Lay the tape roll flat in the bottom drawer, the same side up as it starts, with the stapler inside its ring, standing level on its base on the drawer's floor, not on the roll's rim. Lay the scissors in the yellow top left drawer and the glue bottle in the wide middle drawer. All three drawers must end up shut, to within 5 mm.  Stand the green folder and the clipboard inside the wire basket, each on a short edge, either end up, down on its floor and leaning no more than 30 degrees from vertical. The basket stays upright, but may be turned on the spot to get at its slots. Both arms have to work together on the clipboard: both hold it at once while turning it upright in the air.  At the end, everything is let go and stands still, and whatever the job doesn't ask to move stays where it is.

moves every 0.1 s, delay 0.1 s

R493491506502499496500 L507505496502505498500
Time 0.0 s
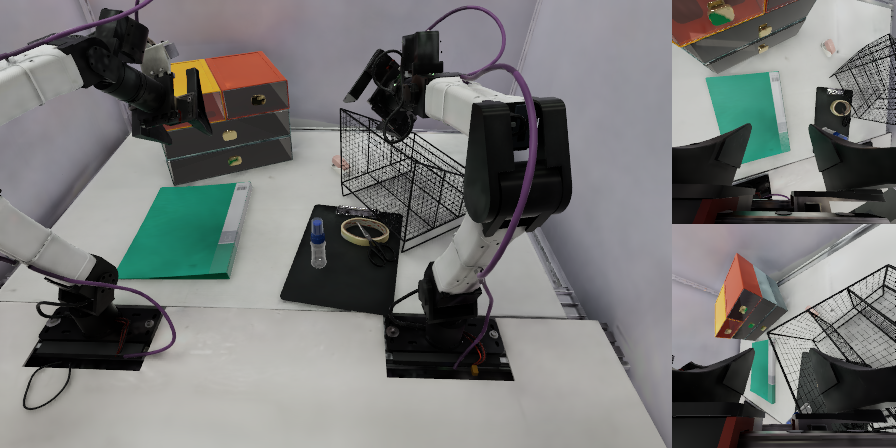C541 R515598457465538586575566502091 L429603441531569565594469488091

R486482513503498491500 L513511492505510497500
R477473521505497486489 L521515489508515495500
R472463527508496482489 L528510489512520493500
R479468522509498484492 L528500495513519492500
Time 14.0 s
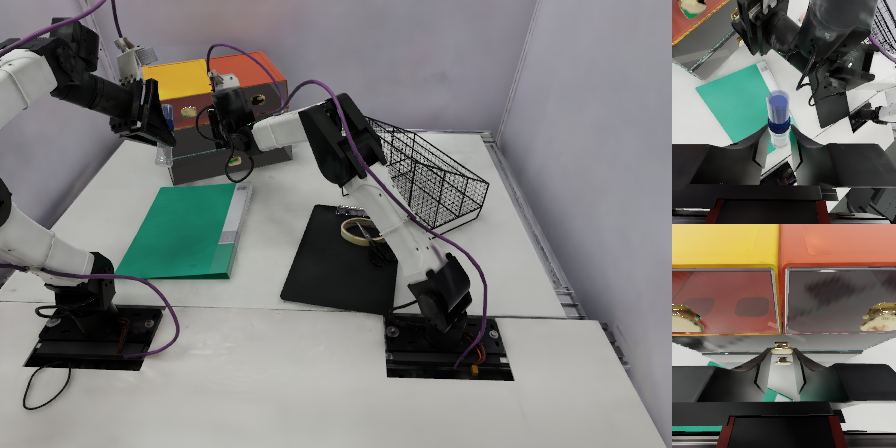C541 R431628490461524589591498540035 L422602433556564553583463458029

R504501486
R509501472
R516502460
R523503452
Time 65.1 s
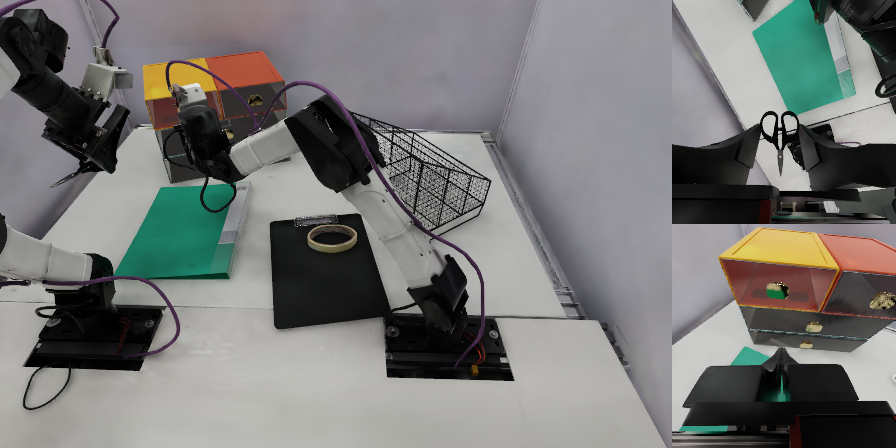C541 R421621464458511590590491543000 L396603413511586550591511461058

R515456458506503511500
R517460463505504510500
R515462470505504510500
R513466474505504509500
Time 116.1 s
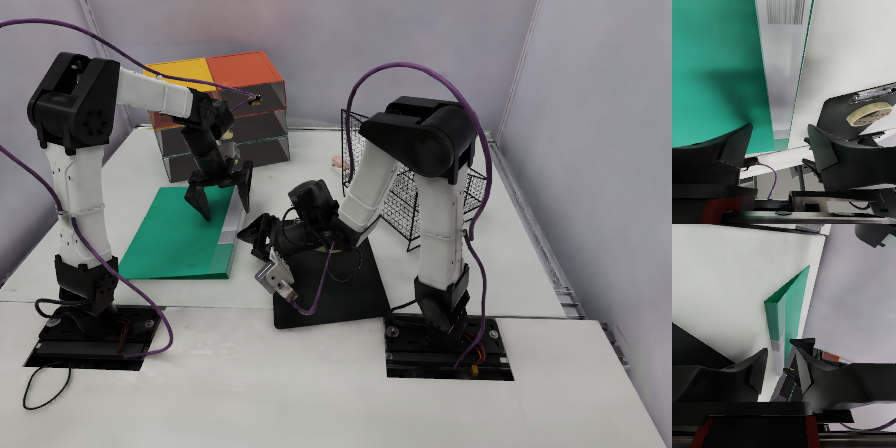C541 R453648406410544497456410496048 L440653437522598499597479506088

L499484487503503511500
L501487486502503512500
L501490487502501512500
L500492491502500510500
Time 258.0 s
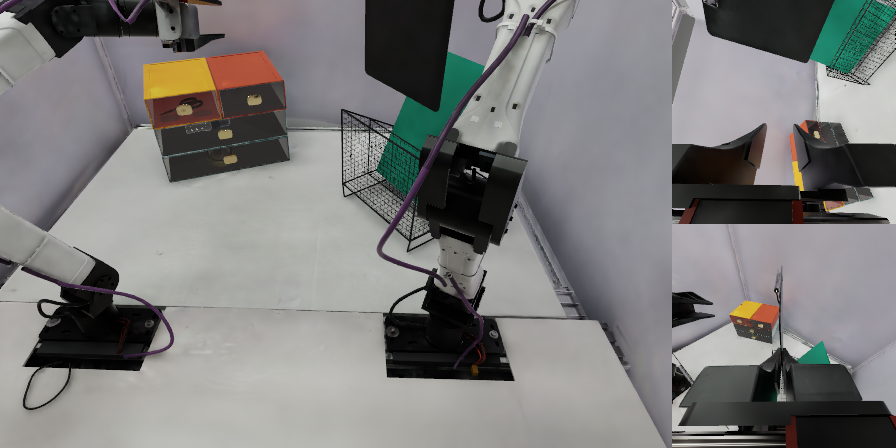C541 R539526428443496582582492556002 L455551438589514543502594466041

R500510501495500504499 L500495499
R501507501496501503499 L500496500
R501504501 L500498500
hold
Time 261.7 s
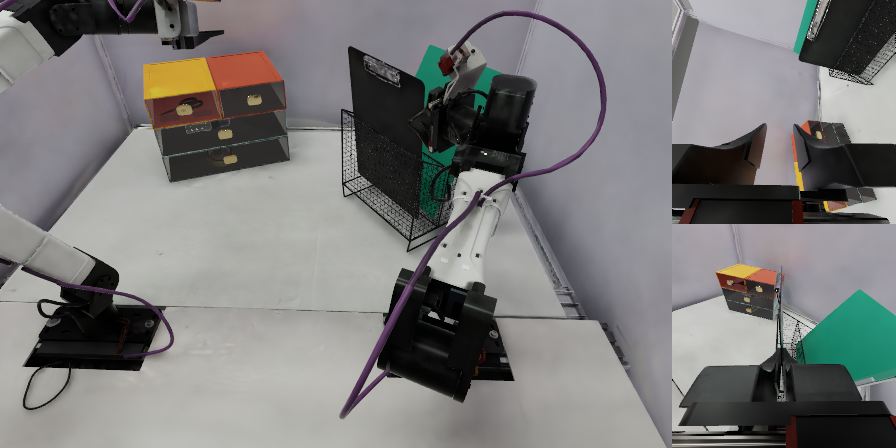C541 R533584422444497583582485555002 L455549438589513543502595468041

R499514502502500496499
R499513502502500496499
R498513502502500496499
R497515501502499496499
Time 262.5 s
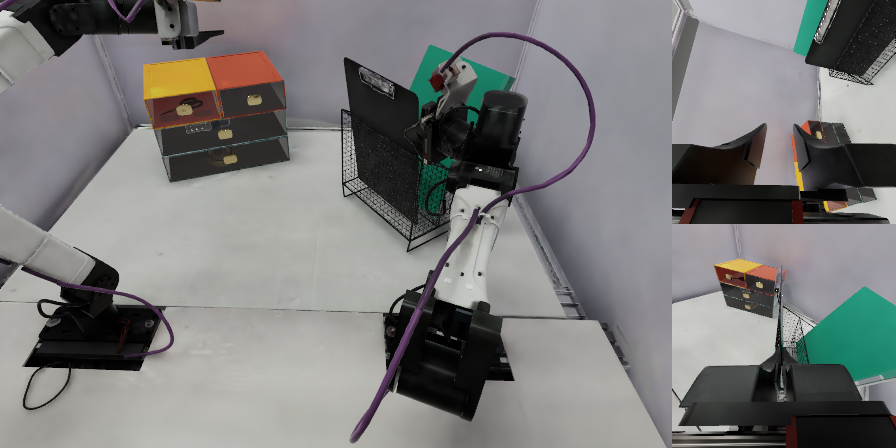C541 R532589421444497583582482555002 L455549438589513543502595468041

R500507503
R500507503
R500507502
R500506502
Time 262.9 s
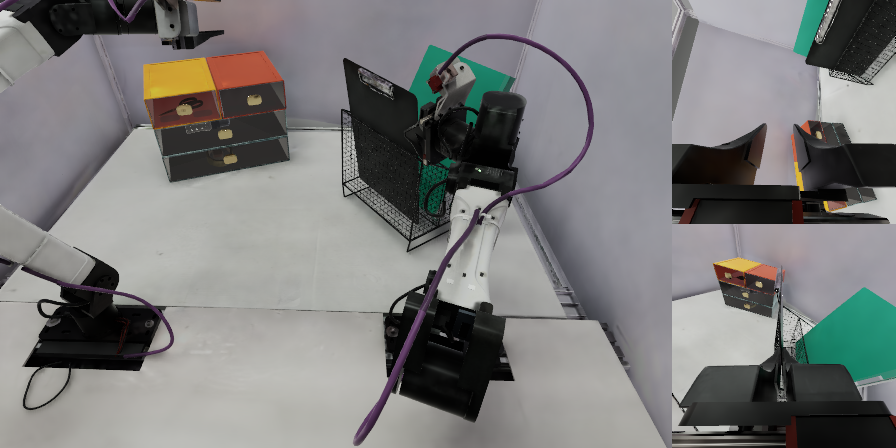C541 R532590421444497583581480555002 L455549438589513543502595468041

R500503501
hold
hold
hold
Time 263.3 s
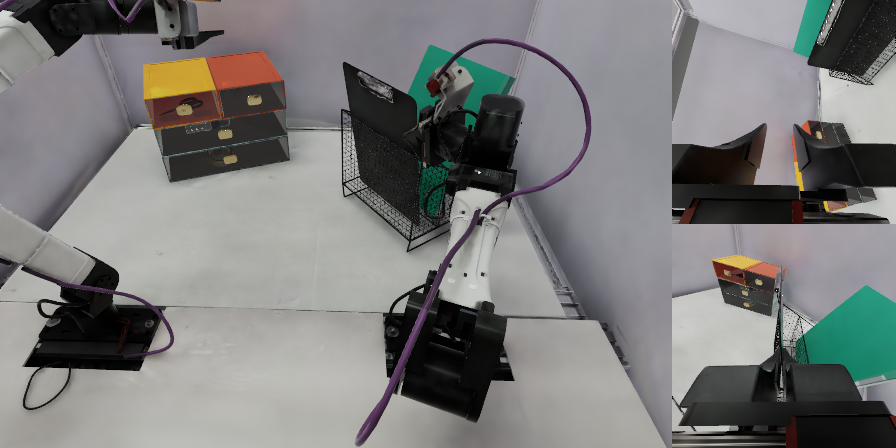C541 R532591421444498583581479555002 L455549438589513543502595468041

hold
hold
hold
R500500500500500500540
R500500500500500500540
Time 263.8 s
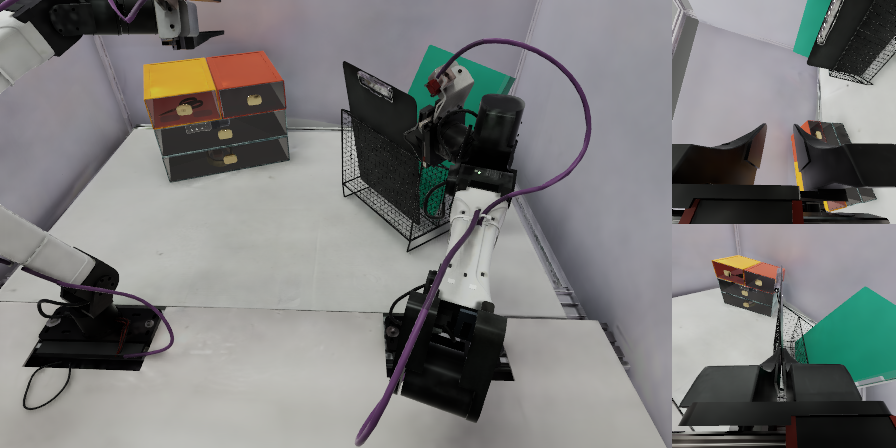C541 R532590421444497583581479554005 L455549438589513543502595468041

R500501500499500501534
R500505500497500501500
R500506500497500502500
R500506500497500502500
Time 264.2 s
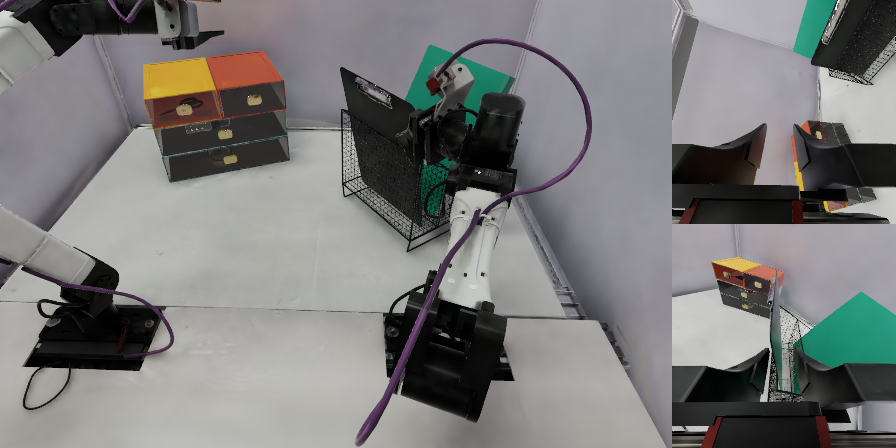C541 R532589421444496583581476554042 L455549438589513543502595467041

R500506499497500502500
R500506500497500501500
R506505490497503501500
R512504480497507501500
R516499472499511501500
R514496469499511501500
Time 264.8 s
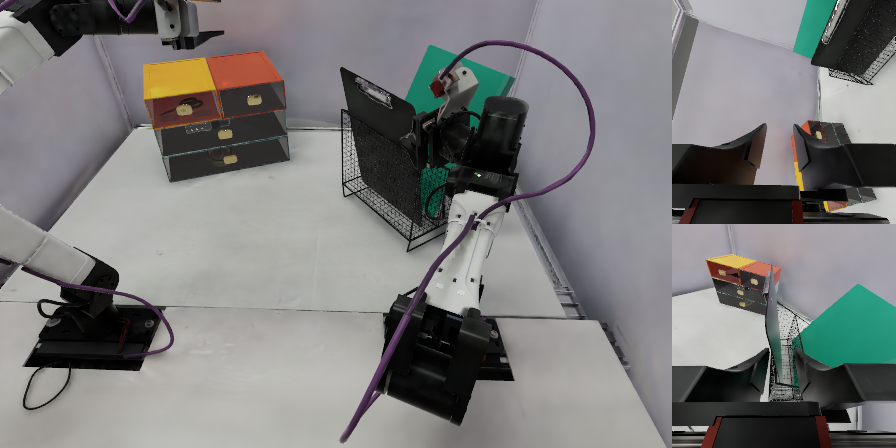C541 R535590419450497586585478549042 L455549438589513543502595467041

R504496475499506501500
R499489481497508502500
R495478483498511502500
R496470483500514501500
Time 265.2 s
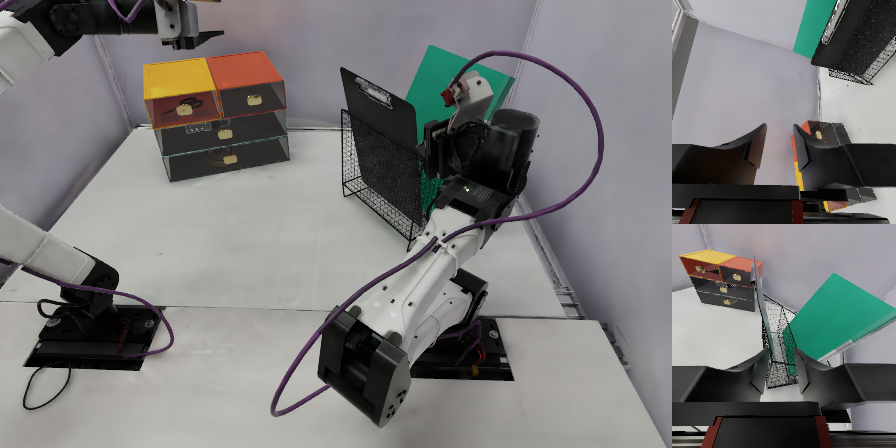C541 R540590413461498592590479537042 L455549438589513543502595467041

R504471486501518500500
R510484492499517501500
R513492496499514502500
R516495498500513501500
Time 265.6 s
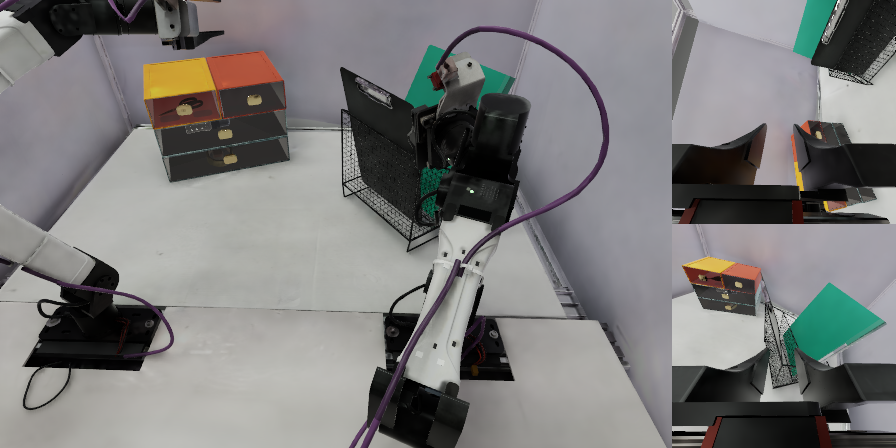C541 R536583409466498594592479533042 L455549438589513543502595467041

R515493498501511500500
R507491497502506499500
R502489496503503499500
R500488496504501499500
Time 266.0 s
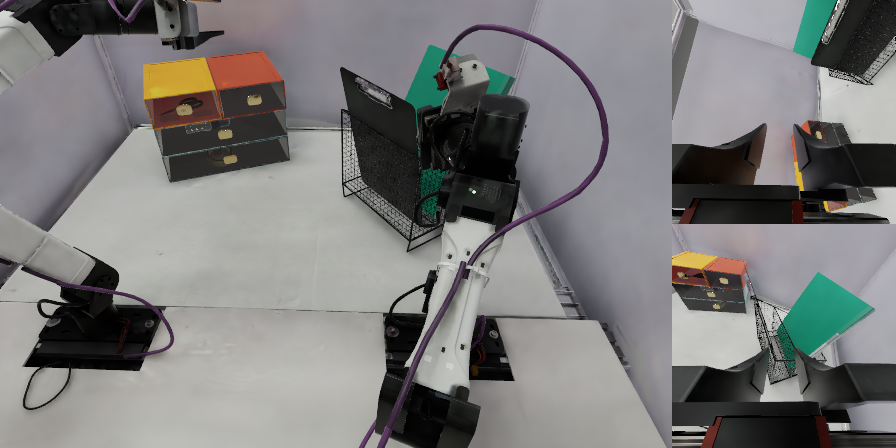C541 R540584410476500597595481523042 L455549438589513543502595467041

R499490497503500499500
R499494498
R498496499
R498499500
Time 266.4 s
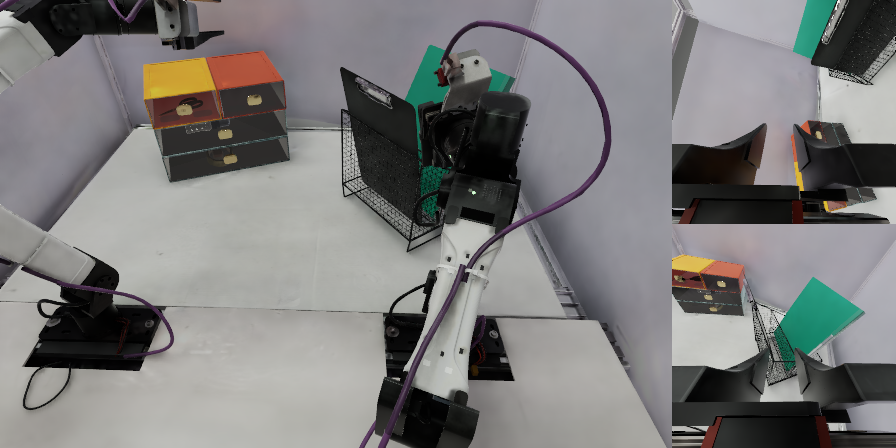C541 R541582409478498598596479521042 L455549438589513543502595467041

R497500500
R497500500
hold
hold
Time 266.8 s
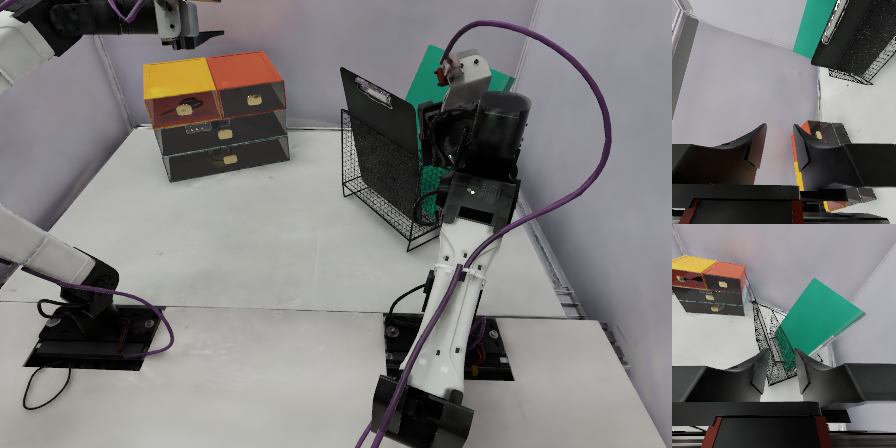C541 R540582409477498597595479522042 L455549438589513543502595467041

hold
hold
hold
hold
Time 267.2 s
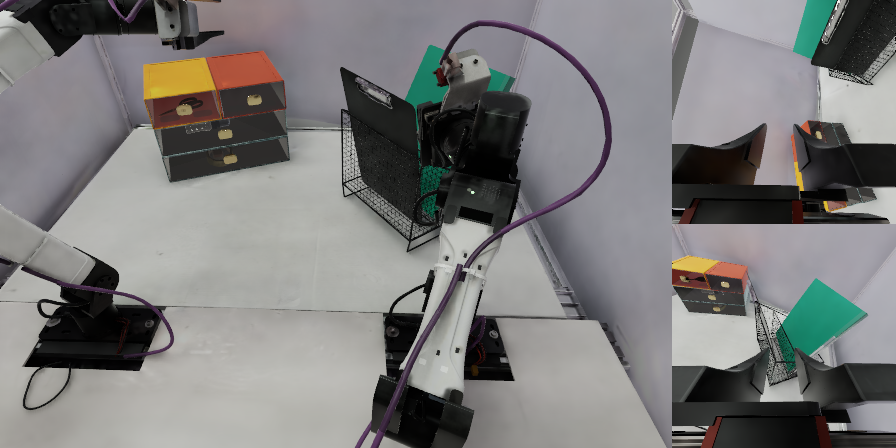C541 R540582408476498597595479523042 L455549438589513543502595467041

hold
hold
hold
hold
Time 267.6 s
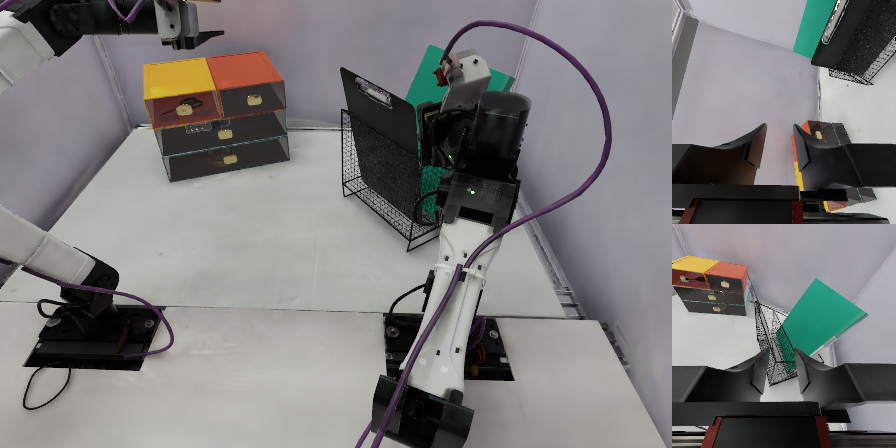C541 R540582408476498597595479523042 L455549438589513543502595467041

hold
hold
hold
hold
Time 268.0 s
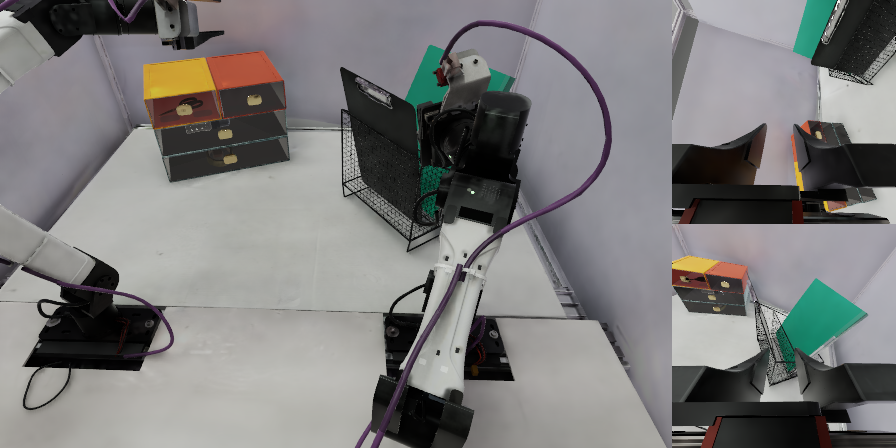C541 R540582408476498597595479523042 L455549438589513543502595467041

hold
hold
hold
hold
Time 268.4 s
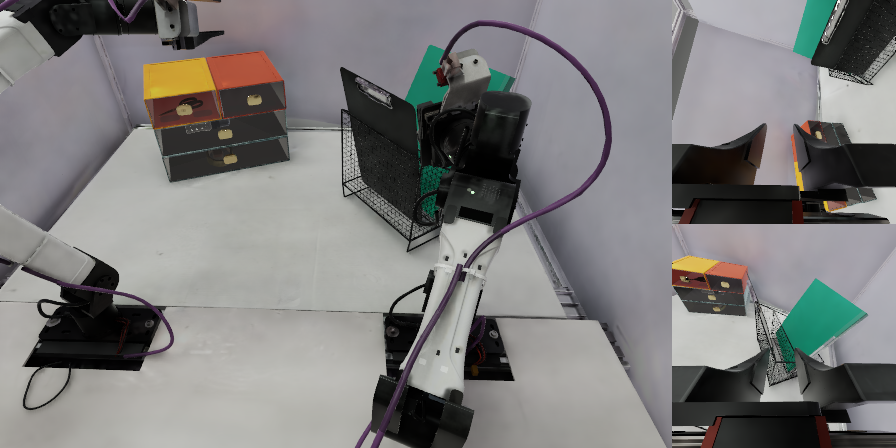C541 R540582409476497597595479523042 L455549438589513543502595467041

done
